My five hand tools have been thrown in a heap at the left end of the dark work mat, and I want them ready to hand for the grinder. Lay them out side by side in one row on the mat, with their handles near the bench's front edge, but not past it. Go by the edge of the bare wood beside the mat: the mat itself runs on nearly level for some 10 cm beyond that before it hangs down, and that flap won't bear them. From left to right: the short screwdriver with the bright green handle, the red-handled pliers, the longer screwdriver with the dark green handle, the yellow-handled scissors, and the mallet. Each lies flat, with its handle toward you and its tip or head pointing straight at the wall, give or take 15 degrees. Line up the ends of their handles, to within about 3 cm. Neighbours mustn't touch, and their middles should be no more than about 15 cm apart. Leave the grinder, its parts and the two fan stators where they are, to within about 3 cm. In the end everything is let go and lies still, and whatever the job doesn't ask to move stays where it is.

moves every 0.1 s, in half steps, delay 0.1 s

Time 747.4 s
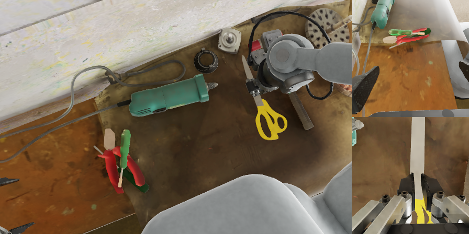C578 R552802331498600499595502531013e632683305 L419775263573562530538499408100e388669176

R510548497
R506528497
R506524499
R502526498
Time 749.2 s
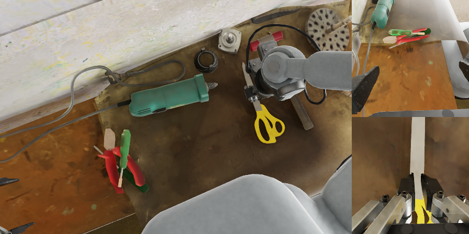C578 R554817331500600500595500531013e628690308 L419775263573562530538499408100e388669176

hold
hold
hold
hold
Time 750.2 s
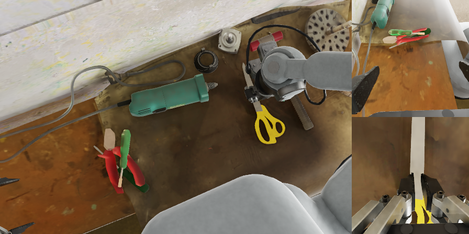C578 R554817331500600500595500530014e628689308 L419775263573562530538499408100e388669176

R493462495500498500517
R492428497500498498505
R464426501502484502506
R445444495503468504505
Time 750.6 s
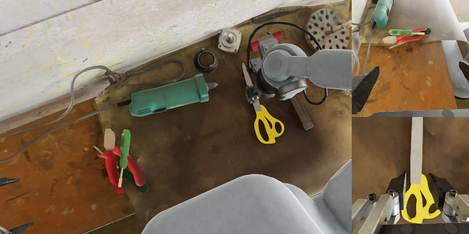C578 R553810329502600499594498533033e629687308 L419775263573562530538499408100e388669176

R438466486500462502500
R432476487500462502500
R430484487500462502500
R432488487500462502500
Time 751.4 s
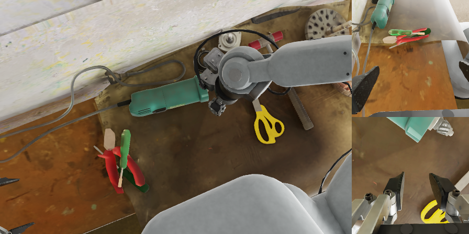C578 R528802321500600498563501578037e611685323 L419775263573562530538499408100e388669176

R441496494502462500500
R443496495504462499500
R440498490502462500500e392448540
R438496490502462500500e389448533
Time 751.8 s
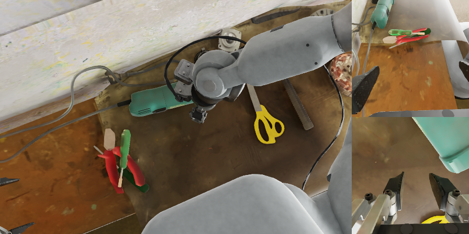C578 R515802317500600497538502592037e591676334 L419775263573562530538499408100e388669176

R439496494502464502500
R438498492502464502500
R438498490502464502500e392458508
R436496490502462502500e393458500
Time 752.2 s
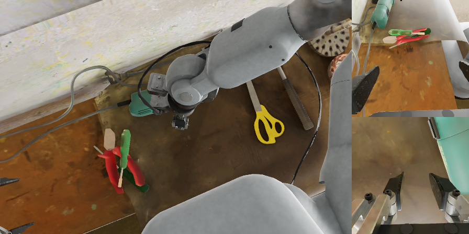C578 R503802313500600497511503599037e571669339 L419775263573562530538499408100e388669176

R441496496502462502500
R443498493500464502500
R445498493500464502500e415470485
R447498493500464502500e409460480
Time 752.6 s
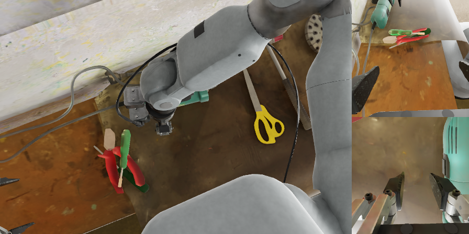C578 R491802310500600496483504598037e553663338 L419775263573562530538499408100e388669176

R456496500502462502500
R460498499503464504500
R459498497501464504500
R463498495500462502500e449484480
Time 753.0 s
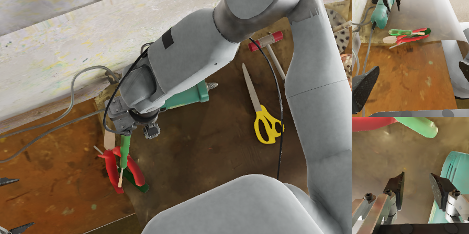C578 R483802308500600496456504590037e538658334 L419775263573562530538499408100e388669176

R466498498501464504500
R467500496501464504500
R472500500501464504500
R471498498501462504500e492514499
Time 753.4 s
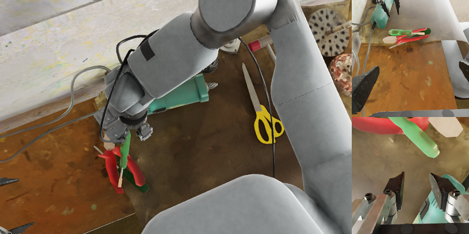C578 R476802307499600495433503574037e529657331 L419775263573562530538499408100e388669176

R476500499499464504500e505524505
R472502488497466504500
R477502491499464504500
R476500489497462504500e503526506
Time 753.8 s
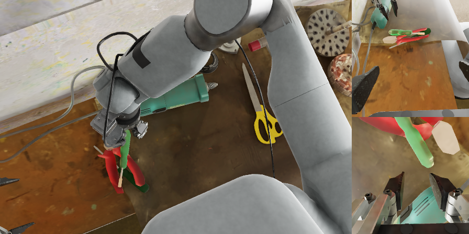C578 R473802307499600495415502553037e528660330 L419775263573562530538499408100e388669176

R478500489497464504500e507528507
R479502491497464504500
R483502490497462504500
R485502492499464504500e504526503
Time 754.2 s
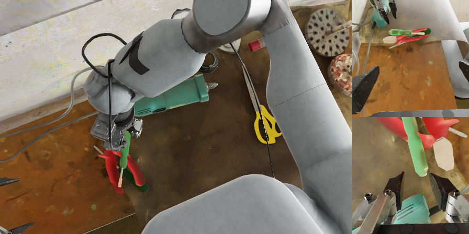C578 R469803306499600494404500527037e528664331 L419775263573562530538499408100e388669176

R489502491498480502500e517532510
R491504489496488503500
R491506493496486503500
R493508495498482502500e515534506
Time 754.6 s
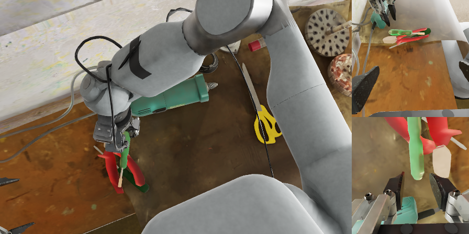C578 R468804306498600493401499511037e529668332 L419775263573562530538499408100e388669176

R496510497498484502500e523544509
R492506487496494503500
R493500493
R495498495
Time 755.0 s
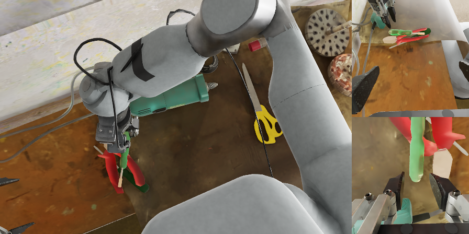C578 R467805306499600493400499503037e531673332 L419775263573562530538499408100e388669176

R495498495
R495498495
R497498494
R497498496
hold
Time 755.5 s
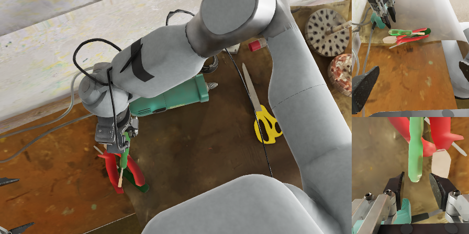C578 R467805305498600492400498502037e531674332 L419775263573562530538499408100e388669176

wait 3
R502518500
R502534502
R506540501e520560501
R504536501e527566503
R499528494
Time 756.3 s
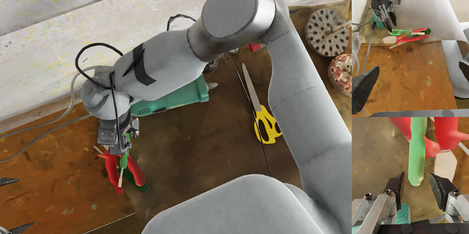C578 R467811306498600493400498501037e532680332 L419775263573562530538499408100e388669176

R497522496
R498518502e516538498
R502518500e522544499
R501516496
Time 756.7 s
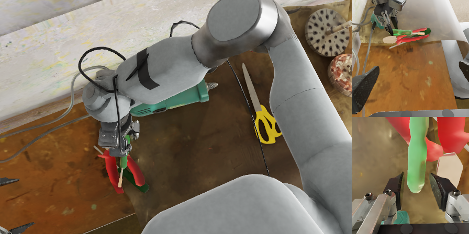C578 R467815305498600493400498501037e535687332 L419775263573562530538499408100e388669176

R500512500
R501506504500502500463
R500502502500502500463e510516499
R500502502500500500476e510514499
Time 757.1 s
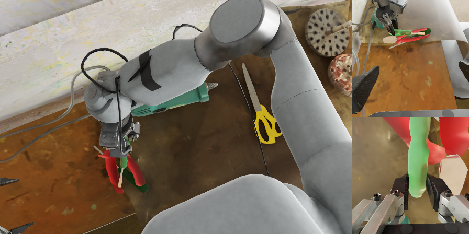C578 R467817305498600492400498502024e536691332 L419775263573562530538499408100e388669176

R500502498500502500478
R500500500500502500478
R500500500500500500478
R500480500
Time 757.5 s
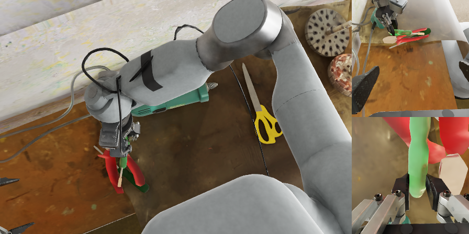C578 R467817305498600492400498503023e537692332 L419775263573562530538499408100e388669176

R500456500
R498420502
R497396504e541474517
R494430503e532496510
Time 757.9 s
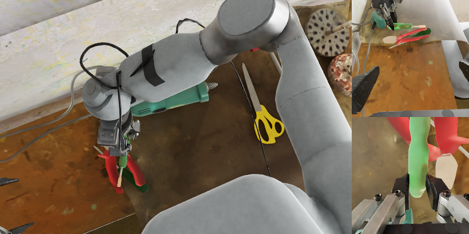C578 R468806305499600492400499503023e539688334 L419775263573562530538499408100e388669176

R491476495
hold
hold
hold
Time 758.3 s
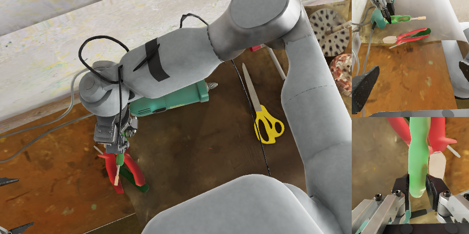C578 R467801305498600492400498502023e543687335 L419775263573562530538499408100e388669176

hold
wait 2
R509500495500516498490
R517500488499534496490
R522500481497538496490
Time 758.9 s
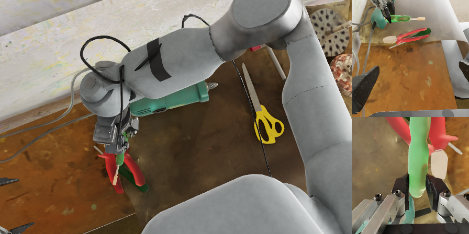C578 R468801304498600493401499512023e544688335 L419775263573562530538499408100e388669176

R519500479497538496490e534536498
R519500479497538496490e536540495
R519500475497538496490
R519500477497538496490
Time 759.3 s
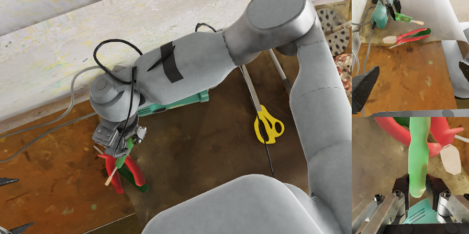C578 R473801301500600493408503540023e549692335 L419775263573562530538499408100e388669176

R517500480497538496490
R526502499505534493490
R531502508507538491490e427366494
R537502507507540489490e448402489
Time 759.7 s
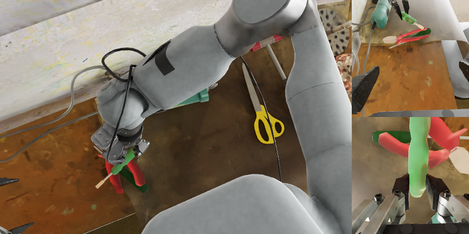C578 R475801294499599488423507564023e543677336 L419775263573562530538499408100e388669176

R533502506505538491490
R528502496503536494490
R527502490501536494490e485466492
R527500488501536494490e489474493
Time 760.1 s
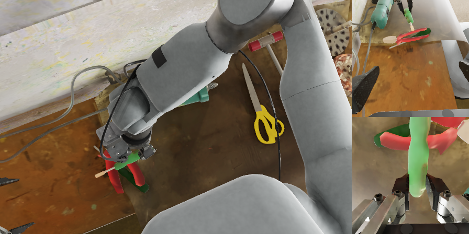C578 R481801292501599490447509584023e537665335 L419775263573562530538499408100e388669176

R525500493503536494490
R525500489501536494490
R522502481499538494490e506498501
R521502479499538494490e496492499
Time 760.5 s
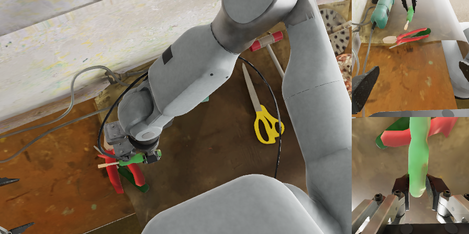C578 R485801290503599490473510596023e539664335 L419775263573562530538499408100e388669176

R522502487501536494490
R523504489501538494490
R522506485501538494490
R520504481499538494490
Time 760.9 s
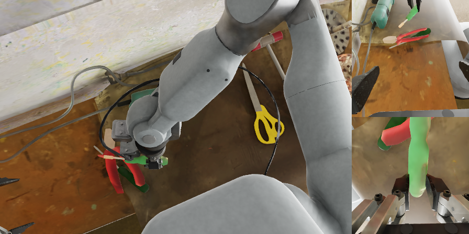C578 R489802286504599490502510599023e540664335 L419775263573562530538499408100e388669176

R520506483499538494490
R518508485501538494490
R516508484499536494490
R514508486499536494490e541550509
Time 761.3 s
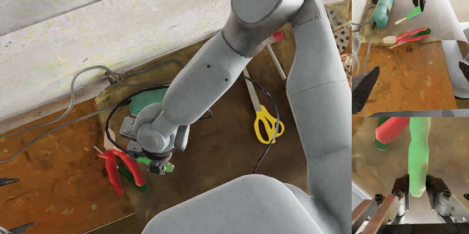C578 R493803283506599488531509595023e543668336 L419775263573562530538499408100e388669176

R515510490501538494490e554562509
R510510483499540494490
R508510483499538494490
R507510491501538494490e546562498
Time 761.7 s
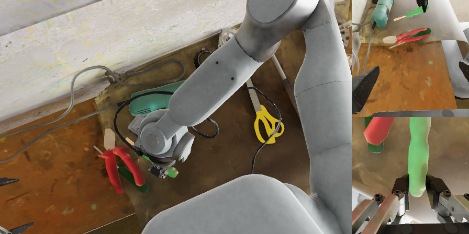C578 R495805281507599487557507582023e551678337 L419775263573562530538499408100e388669176

R509512493501538494490e558576496
R506512483497540494490
R504512487499540494490
R503512496501540494490e542564484
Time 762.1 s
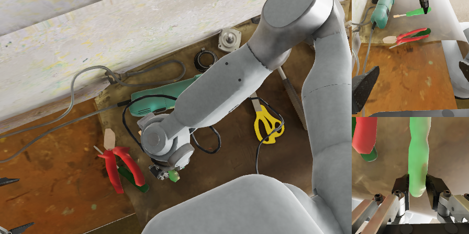C578 R497807279508599486578503563023e559689337 L419775263573562530538499408100e388669176

R504512499501540492490e550576479
R499520492497526496490
R497524494498510500490
R502524502e522544483
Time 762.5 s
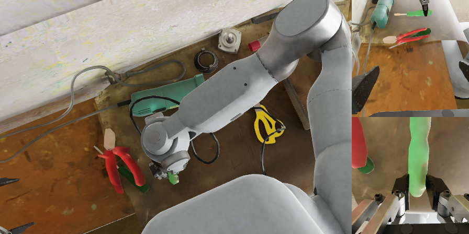C578 R497810279508598484590500544023e565700334 L419775263573562530538499408100e388669176

R504520503502504498490e526548480
R501516496
R498512498
R498512502
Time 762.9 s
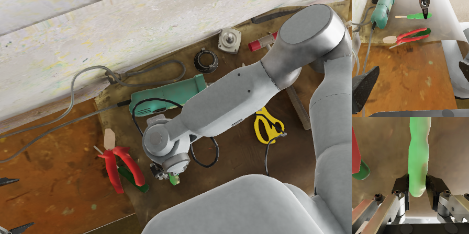C578 R497814279509598485590499543023e568707331 L419775263573562530538499408100e388669176

R500514500500502500490e512526486
R502514500e516530484
R502510498
hold
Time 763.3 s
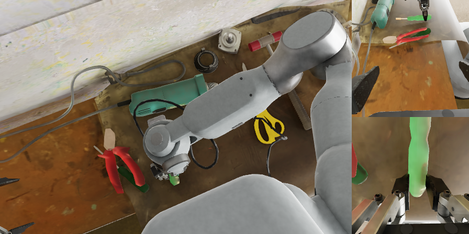C578 R497816279508598484591499542023e570710329 L419775263573562530538499408100e388669176

hold
hold
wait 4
R500498500500502500521
R500498500500502500521
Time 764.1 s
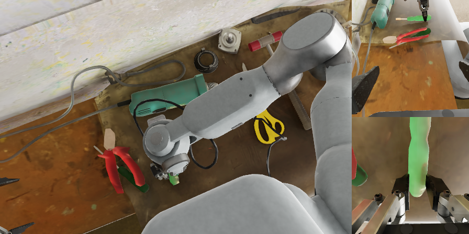C578 R497817279508598485591499542024e570710329 L419775263573562530538499408100e388669176

R493460505500500500518
R487424510498500500506
R439416510496502517500e517488504
R410426504491502527500e520508495
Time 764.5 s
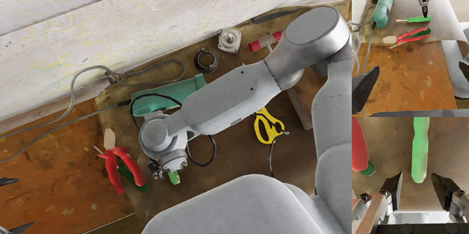C578 R494807280507598483591501541043e570708330 L419775263573562530538499408100e388669176

R414454491489502526500
R424476492490502519500
R434488491492502515500
R449490497496502513500e496532482
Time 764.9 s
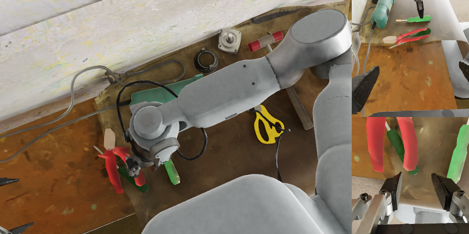C578 R478799279491597477590518540043e571710329 L419775263573562530538499408100e388669176

R463502495497500508500e501540478
R466512488495502507500
R470512490497502506500
R477510495497502506500
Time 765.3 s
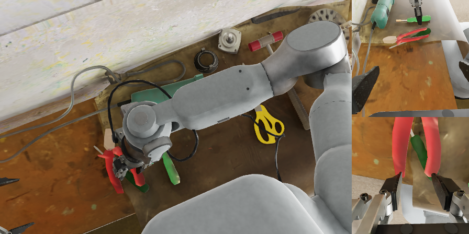C578 R470799277484595474588525539043e570716326 L419775263573562530538499408100e388669176

R481508494e502526484
R486508498498500502500e502528482
R485504494
R488504500499502504500
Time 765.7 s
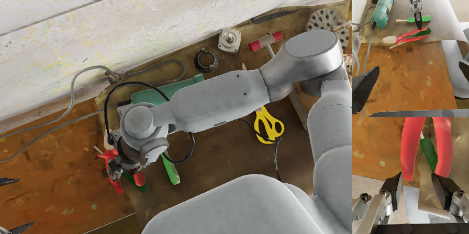C578 R466801276482594473588528539043e569719323 L419775263573562530538499408100e388669176

R488504500
R494506499
R492506497498500502500e502518488
R494504497e504516487
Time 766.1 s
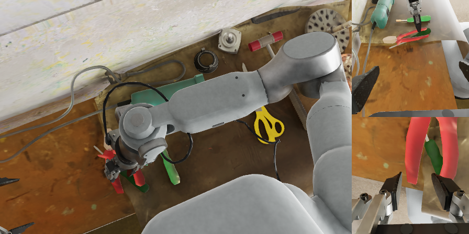C578 R464801276479594472587530538043e569721323 L419775263573562530538499408100e388669176

hold
hold
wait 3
R496510499
R489522493498502498500
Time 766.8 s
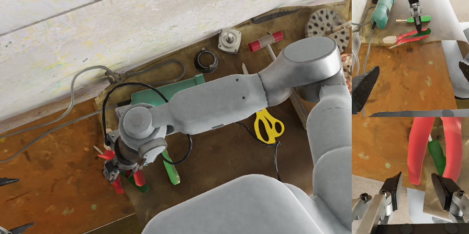C578 R463802275479594472587531538043e569723321 L419775263573562530538499408100e388669176

R488526487
R494524489497502496500
R497520490e496520484
R497518490e500520482
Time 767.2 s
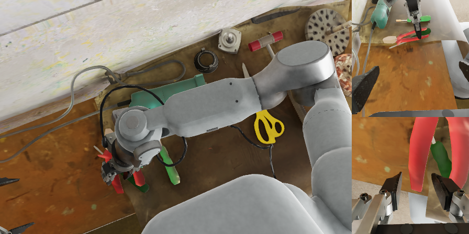C578 R462806274480594471588530536043e567725320 L419775263573562530538499408100e388669176

R497514490
R495512495
R495510495
R497508494
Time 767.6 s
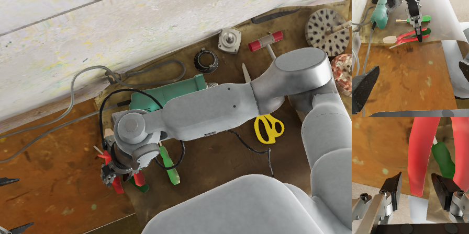C578 R461809273480594471588530536043e566727317 L419775263573562530538499408100e388669176

R499506494498500500460
R499502496498500500460
R501502496500500500469
R499500496500500500479
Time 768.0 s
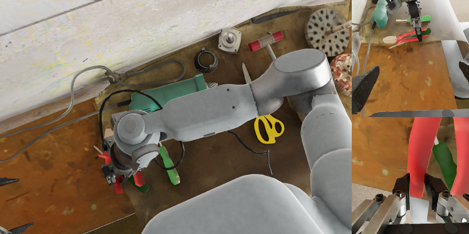C578 R461810273480593471588530536022e566728317 L419775263573562530538499408100e388669176

R499500496500500500479
R501500496500498500479
R499482496
R500464498
R494432503
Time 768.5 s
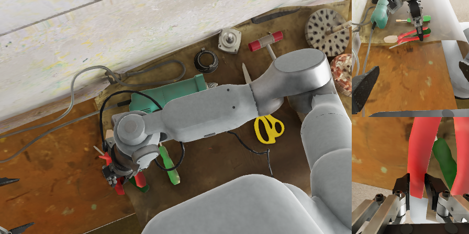C578 R462809272481593470588530536022e566727317 L419775263573562530538499408100e388669176

R491408507
R489436506e503494506
R489474506e504504497
R498496502
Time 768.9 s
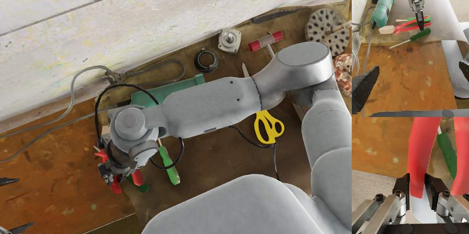C578 R461797272480593470588530537022e566725319 L419775263573562530538499408100e388669176

R496496503
R497496504
R496494503
R496496503
hold
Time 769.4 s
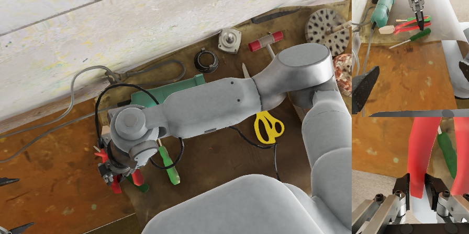C578 R461797272480593470588530536022e567725319 L419775263573562530538499408100e388669176

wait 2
R529502508506500497490
R559506516509500493490
R573508515511500491490
R568506513511498492490
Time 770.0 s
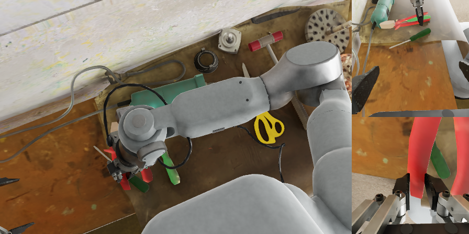C578 R468798275483595475589526537022e571724320 L419775263573562530538499408100e388669176

R570504513511498492490
R571506515511498491490e537468517
R568506513509498491490e533464520
R569506517511498492490
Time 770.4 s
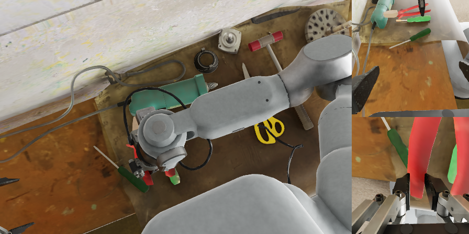C578 R482799278489598482590517539022e579720322 L419775263573562530538499408100e388669176

R571508517511498492490
R572508511511498491490
R572510513511498491490e530466512
R568510513511498492490e528462514
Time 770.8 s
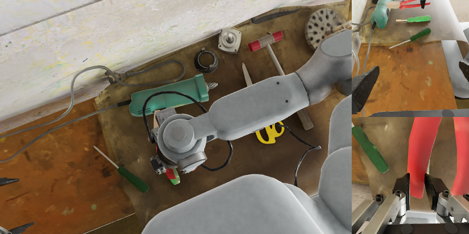C578 R496801282495599490591509541022e587716323 L419775263573562530538499408100e388669176

R567524517513498490490
R560534510511498491490
R553536507507500491490
R538526501503500494490
